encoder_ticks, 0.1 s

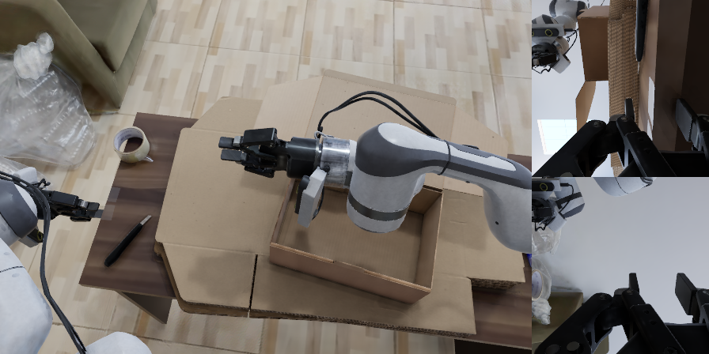R joints -46 89 90 -136 26 180 -26, 445 175 316, 0 100 0, 0 0 100, 40. L joints 47 76 9 -70 -51 58 69, 409 523 0, 2 -100 1, 1 -1 -100, 43. Camera 59 49 966, 46 6 -89, 14 -99 0
1526,3057,3076,505,2345,4097,1749,40,2579,2911,2146,1256,1465,2714,2833,43

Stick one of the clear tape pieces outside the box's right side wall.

1526,3057,3076,505,2345,4097,1749,39,2573,2896,2148,1240,1477,2720,2830,42
